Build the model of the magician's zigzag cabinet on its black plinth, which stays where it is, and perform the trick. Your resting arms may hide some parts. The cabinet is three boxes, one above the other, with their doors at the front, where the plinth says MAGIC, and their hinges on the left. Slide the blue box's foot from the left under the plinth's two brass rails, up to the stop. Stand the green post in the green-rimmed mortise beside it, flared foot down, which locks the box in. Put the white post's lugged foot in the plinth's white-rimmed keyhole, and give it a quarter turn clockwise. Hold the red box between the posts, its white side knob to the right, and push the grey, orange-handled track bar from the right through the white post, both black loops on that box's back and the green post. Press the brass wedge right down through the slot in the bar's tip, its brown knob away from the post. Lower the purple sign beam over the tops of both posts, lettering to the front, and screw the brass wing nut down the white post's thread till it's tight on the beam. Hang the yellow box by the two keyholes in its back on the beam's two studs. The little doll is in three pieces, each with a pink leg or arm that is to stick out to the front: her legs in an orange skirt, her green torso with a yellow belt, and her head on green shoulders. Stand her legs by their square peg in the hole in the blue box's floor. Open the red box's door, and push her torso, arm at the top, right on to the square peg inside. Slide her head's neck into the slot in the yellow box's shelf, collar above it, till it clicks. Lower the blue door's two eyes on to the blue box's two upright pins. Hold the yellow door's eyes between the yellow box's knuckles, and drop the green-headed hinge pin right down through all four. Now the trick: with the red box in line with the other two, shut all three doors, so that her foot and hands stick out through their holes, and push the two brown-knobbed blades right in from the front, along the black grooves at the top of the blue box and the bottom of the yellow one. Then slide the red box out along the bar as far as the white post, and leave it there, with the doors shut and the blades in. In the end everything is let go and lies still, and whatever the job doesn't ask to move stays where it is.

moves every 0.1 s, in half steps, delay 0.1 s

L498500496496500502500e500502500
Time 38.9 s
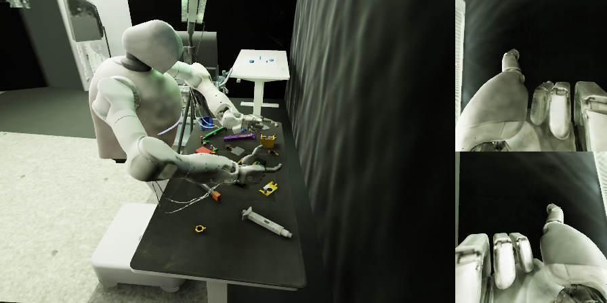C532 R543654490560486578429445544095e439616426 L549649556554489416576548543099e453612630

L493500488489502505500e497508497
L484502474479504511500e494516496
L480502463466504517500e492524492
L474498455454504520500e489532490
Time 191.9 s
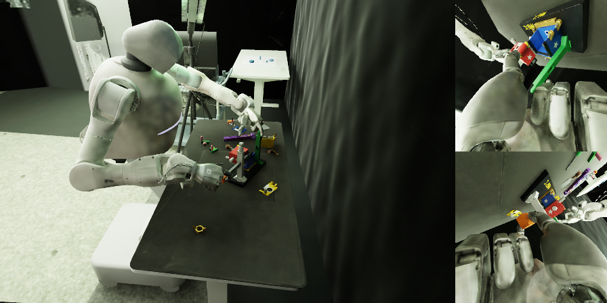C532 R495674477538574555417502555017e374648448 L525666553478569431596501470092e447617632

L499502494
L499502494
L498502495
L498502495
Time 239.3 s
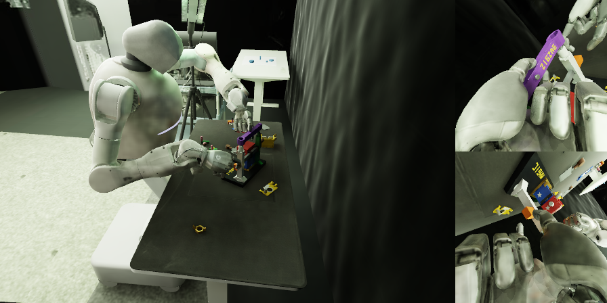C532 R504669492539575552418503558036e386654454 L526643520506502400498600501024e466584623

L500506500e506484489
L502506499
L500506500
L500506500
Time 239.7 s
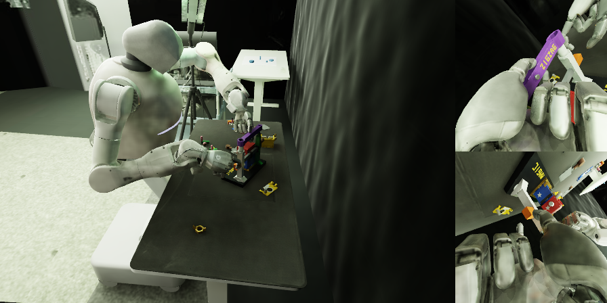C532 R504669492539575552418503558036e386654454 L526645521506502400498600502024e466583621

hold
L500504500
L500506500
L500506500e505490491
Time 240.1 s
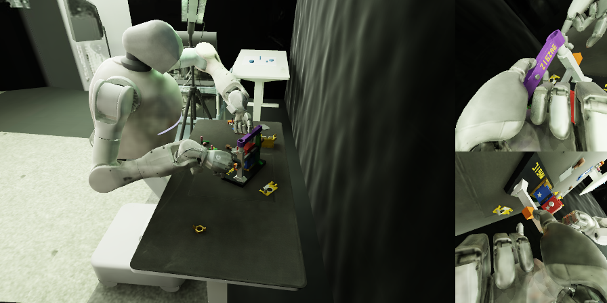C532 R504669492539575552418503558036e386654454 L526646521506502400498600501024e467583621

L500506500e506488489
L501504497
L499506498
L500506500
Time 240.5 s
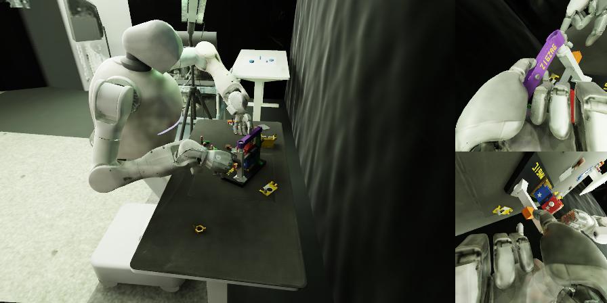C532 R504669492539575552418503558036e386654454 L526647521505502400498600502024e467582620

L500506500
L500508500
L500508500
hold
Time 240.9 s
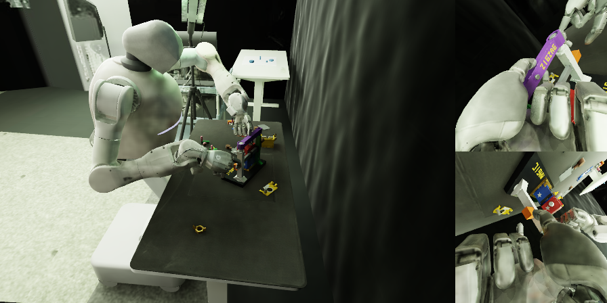C532 R504669492539575552418503558036e386654454 L526649521506502400498600501024e468583619

L500502500
L500506500e505492491
L500508500e504492489
L501504497
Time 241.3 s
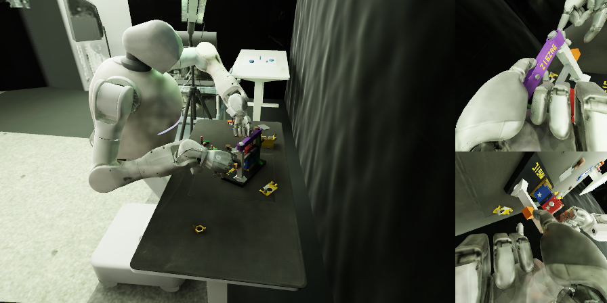C532 R504669492539575552418503558036e386654454 L526650521506502400498600502024e468582618

L502504499
L500506500
L500506500
L500506500
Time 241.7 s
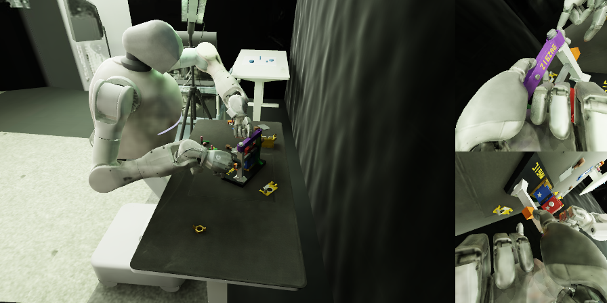C532 R504669492539575552418503558036e386654454 L526651521506502400498600501024e468582618

L500506500
L500508500
L499504498
L500500500
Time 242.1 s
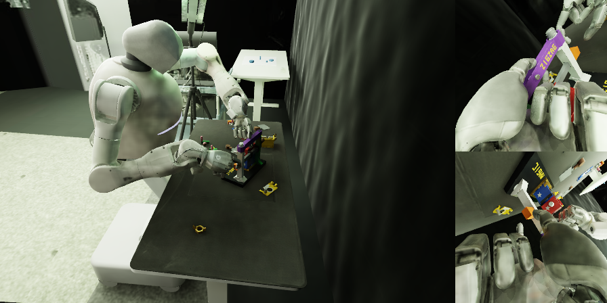C532 R504669492539575552418503558036e386654454 L526652520505501400498600501024e469583617

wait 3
L500500500500500500521
L500500500500500500521
L500500500500500500516
hold
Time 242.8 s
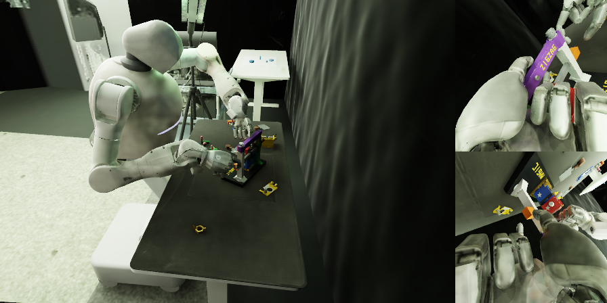C532 R504669492539575552418503558036e386654454 L526652520505501400498600501038e469583617

hold
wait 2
L488500499
L476500500
L474500500
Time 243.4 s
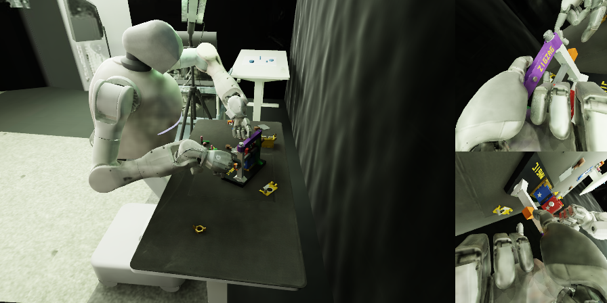C532 R504669492539575552418503558036e386654454 L524652520505501400498600501039e468583618

L474498500
L474498500
L487500501
L487500499
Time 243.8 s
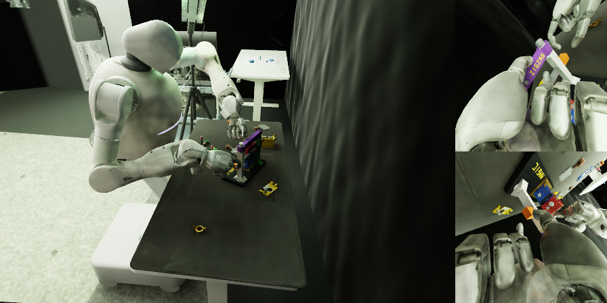C532 R504669492539575552418503558036e386654454 L518652520505501400498600501039e467582621

L480498498
L478498501
L480500500
L482500499
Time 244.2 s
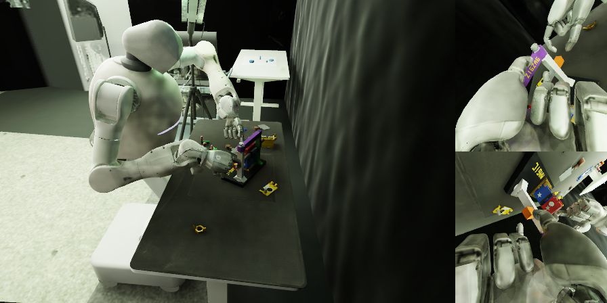C532 R504669492539575552418503558036e386654454 L514652520505501400498600501039e466582622

L485498500
L489498500
L489500500
L489500500
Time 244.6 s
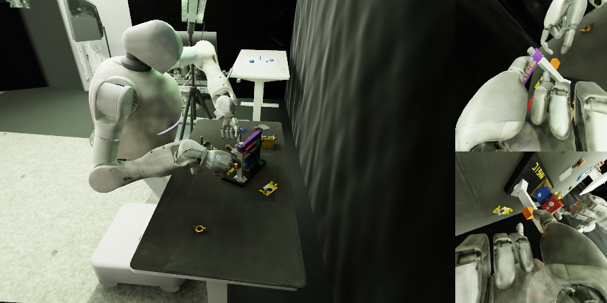C532 R504669492539575552418503558036e386654454 L511652520505501400498600501040e465581624

L489500500
L489500500
L492500501
L494498501
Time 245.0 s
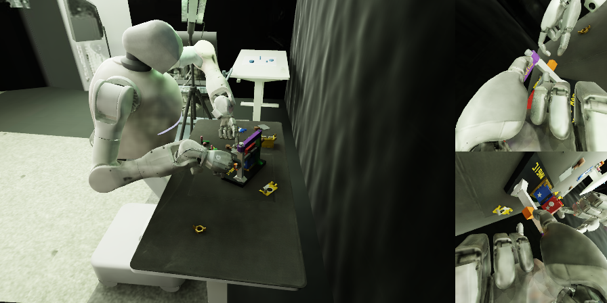C532 R504669492539575552418503558036e386654454 L508652520505501400498600501040e465581624

L494498501
L494500501
L496500500
L496500500
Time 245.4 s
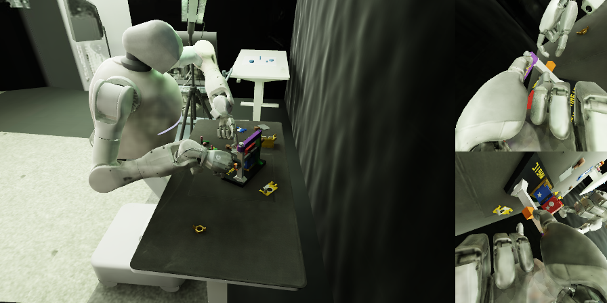C532 R504669492539575552418503558036e386654454 L507652520505501400498600501040e464581625

L494500501
L494500501
L496500500
L496498500
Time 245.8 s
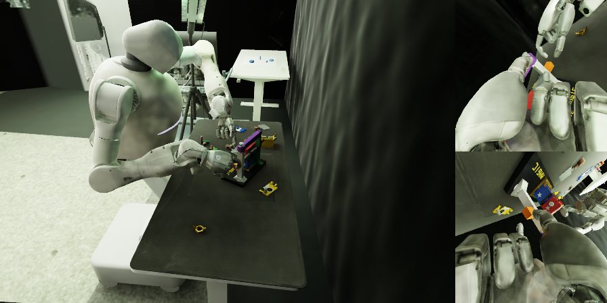C532 R504669492539575552418503558036e386654454 L505652520505501400498600501040e464581626

L494498501
L494500501
L496500500
hold
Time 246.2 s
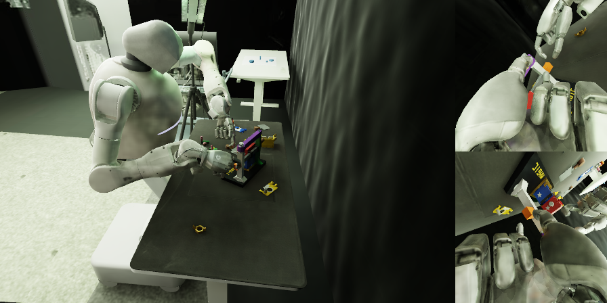C532 R504669492539575552418503558036e386654454 L504652519505501400498600501040e464581626

hold
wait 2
R493510479496498502500e491494489
R471530430490498507500e468478462
R445542380481496511500e444458437
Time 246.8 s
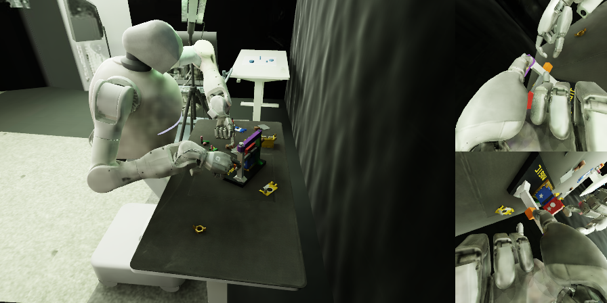C532 R503671487538577551418503557036e383652452 L504652519505501400498600501040e463581626

R431534358475492513500e438440422
R432516364473488514500e446430421
R445498395476486510500e462434434
R467494440485490506500e480456459
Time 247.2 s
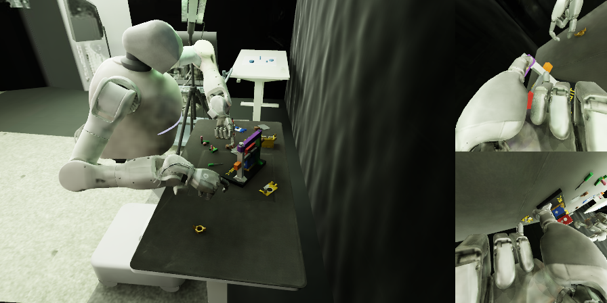C532 R489676459528588539414505551036e372641438 L504652519505501400498600501040e463581626

R489496479495496504500e495484485
hold
hold
hold
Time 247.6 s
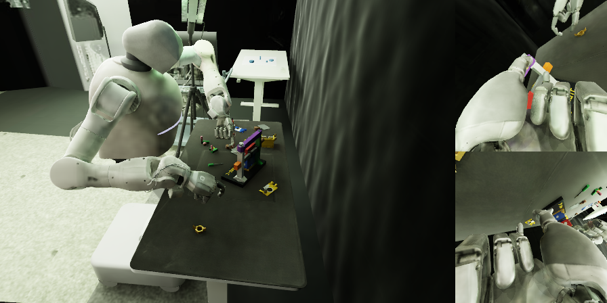C532 R486675454524590536412505548036e370635432 L504652519505501400498600501040e463581626

hold
R493514484496496502500e496488491
R473544444487488506500e490460467
R450568402478476510500e489432446
R438568383473468514500e497418438
R443550394475468513500e507424447
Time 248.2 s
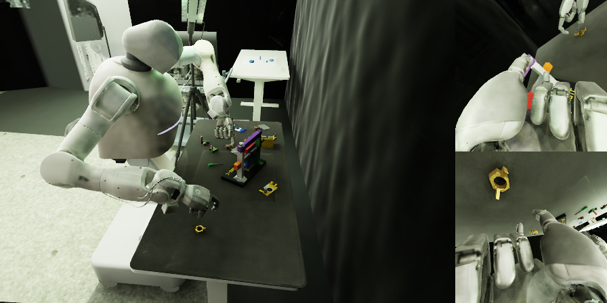C532 R478686439515595528406505535036e369627426 L504652519505501400498600501040e463581626

R461528432482476510500e511448465
R485510476493490503500e505480487
R498502495
hold
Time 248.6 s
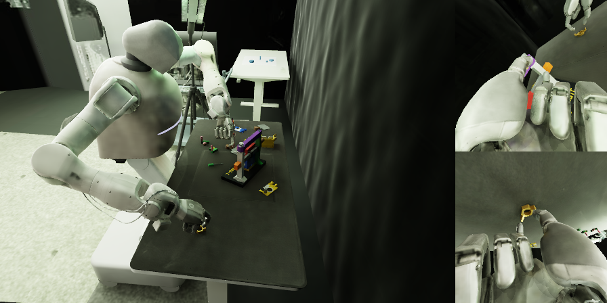C532 R471691427507598520402502522036e370617419 L504652520505501400498600501040e463581626

hold
hold
R500500500500500500532
R500500500500500500532
R500500500500500500514
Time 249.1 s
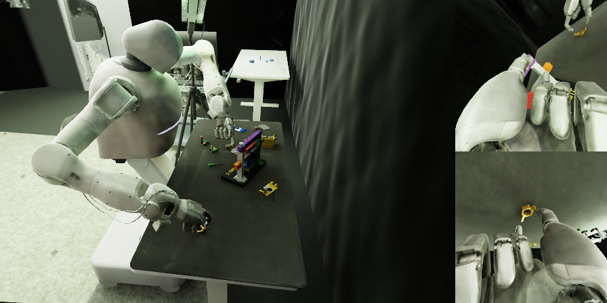C532 R471691427507598520402503522058e370617419 L504652520505501400498600501040e463581626

hold
hold
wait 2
R503512501
R503524503
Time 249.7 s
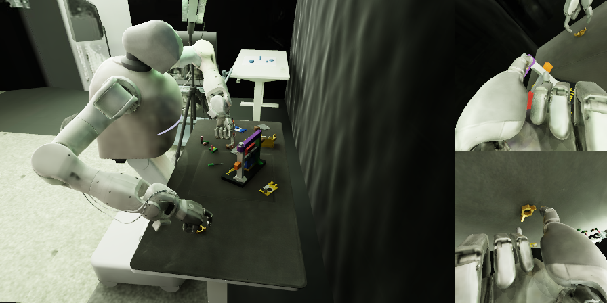C532 R471692427507598520402502522066e370617419 L504652520505501400498600501040e463581626

R503520503
R503518501e516486486
R501518502e519482483
R501518502
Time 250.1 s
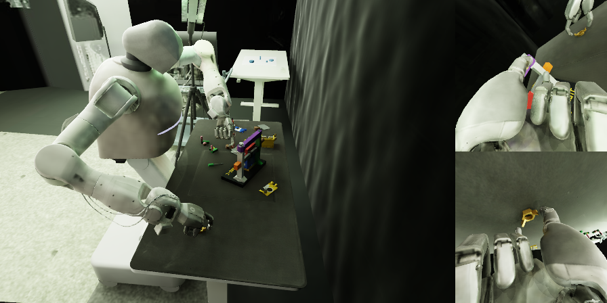C532 R472696428507598520402503521066e373617417 L504652520505501400498600501040e463581626

R501512502
R502504499
hold
R502500504500498500492
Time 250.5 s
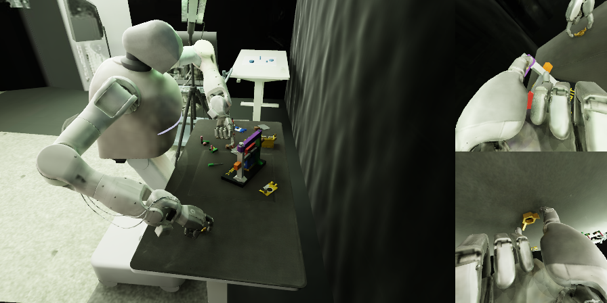C532 R472698428507598520402502522066e374616416 L504652520505501400498600501040e463581626

R503500507500498500492
R502500505500500500460e508490492
R501500502500500500460e506490493
R500500500500500500460
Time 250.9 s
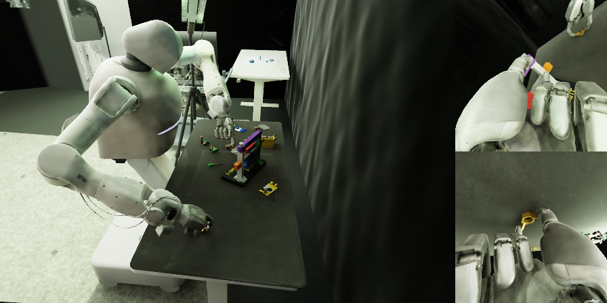C532 R472699429507598520402502521051e375615416 L504652520505501400498600501040e463581626

R500500500500500500460
R500500500500500500460
R500470500
R500440500
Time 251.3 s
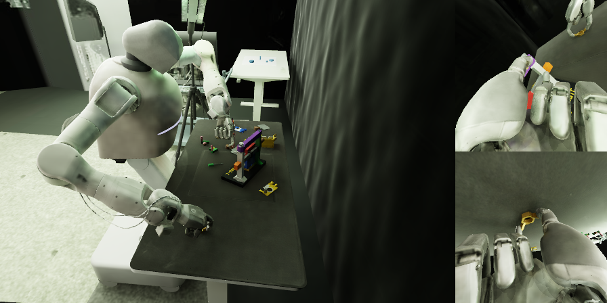C532 R472697429507598520402503521051e375615415 L504652520505501400498600501040e463581626

R498464501
R498492501
hold
hold
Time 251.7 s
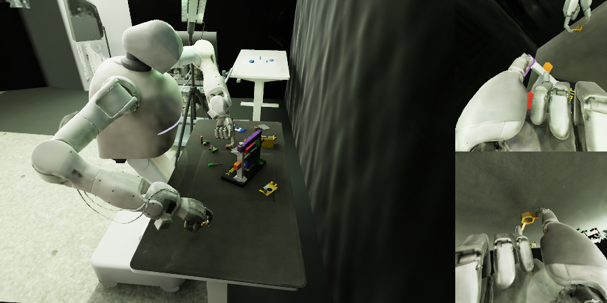C532 R472691429507598520402503521051e373612415 L504652520505501400498600501040e463581626

hold
R502502510502494499490e507500497
R509506535504480498490e524496490
R512508562503462497490e543488479
R505508572500448496490e556478473
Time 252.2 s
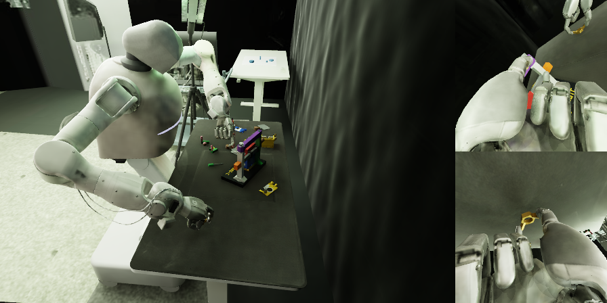C532 R473692434505597522401503510051e376611414 L504652520505501400498600501040e463581626

R489512566498442496490e560468474
R474514546497442499490e559462476
R467510523495448502490e550460480
R467506505493460503490e537464486
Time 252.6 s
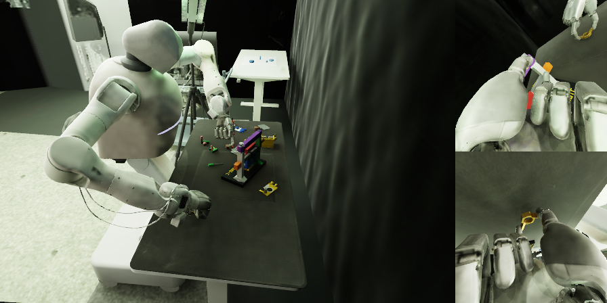C532 R469695446497597522405504468051e388605409 L504652520505501400498600501040e463581626

R478504499496478502490e521476493
R492502497498492501490e507492497
hold
hold
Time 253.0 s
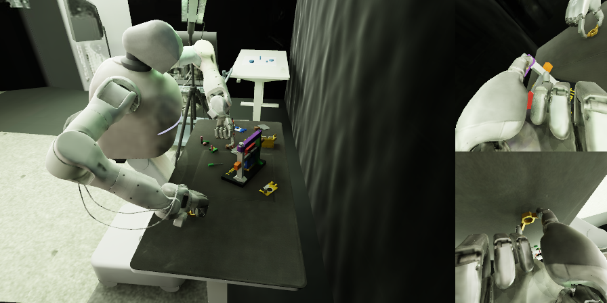C532 R466695446493598519411502454051e392601407 L504652520505501400498600501040e463581626

hold
hold
R500510500
R500520500
R501518502502502499490
